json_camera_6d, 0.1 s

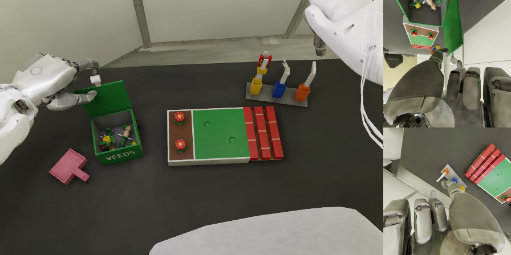R 320 -200 703, 47 49 74, -20 87 -45, 28, tips -49 -72 197, -46 -107 197, -28 -73 100, -8 -77 94, 10 -85 84. L -232 -105 672, 38 -5 92, 11 -99 -9, 35, tips -52 70 195, -49 114 193, -28 77 99, -7 79 94, 11 86 83. Camera 766, 0 -45 -89
{"right": {"position": [0.320, -0.200, 0.703], "rotation": [0.862, -0.061, -0.504, -0.201, 0.871, -0.449], "gripper": 0.028, "thumb": [-0.049, -0.072, 0.197], "index": [-0.046, -0.107, 0.197], "middle": [-0.028, -0.073, 0.100], "ring": [-0.008, -0.077, 0.094], "little": [0.010, -0.085, 0.084]}, "left": {"position": [-0.232, -0.105, 0.672], "rotation": [-0.918, -0.134, 0.375, 0.106, -0.990, -0.093], "gripper": 0.035, "thumb": [-0.052, 0.070, 0.195], "index": [-0.049, 0.114, 0.193], "middle": [-0.028, 0.077, 0.099], "ring": [-0.007, 0.079, 0.094], "little": [0.011, 0.086, 0.083]}}

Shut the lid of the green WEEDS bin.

{"right": {"position": [0.320, -0.200, 0.703], "rotation": [0.862, -0.060, -0.503, -0.201, 0.871, -0.448], "gripper": 0.030, "thumb": [-0.050, -0.072, 0.197], "index": [-0.046, -0.106, 0.197], "middle": [-0.028, -0.073, 0.100], "ring": [-0.008, -0.077, 0.094], "little": [0.010, -0.085, 0.084]}, "left": {"position": [-0.228, -0.096, 0.668], "rotation": [-0.918, -0.141, 0.370, 0.108, -0.988, -0.109], "gripper": 0.026, "thumb": [-0.049, 0.075, 0.194], "index": [-0.048, 0.111, 0.192], "middle": [-0.028, 0.077, 0.099], "ring": [-0.007, 0.079, 0.094], "little": [0.011, 0.086, 0.083]}}
